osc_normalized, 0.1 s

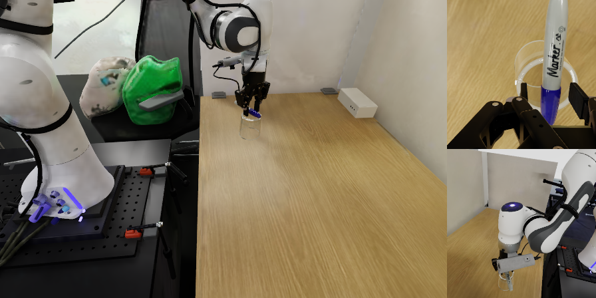R 501 270 103, 0 -1 -100, 86 52 0, 50. Camera 338 -456 529, 7 77 -63, 100 -9 -1

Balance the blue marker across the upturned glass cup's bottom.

[-0.001, -0.001, 0.057, 0.000, 0.000, 0.000, -0.18]
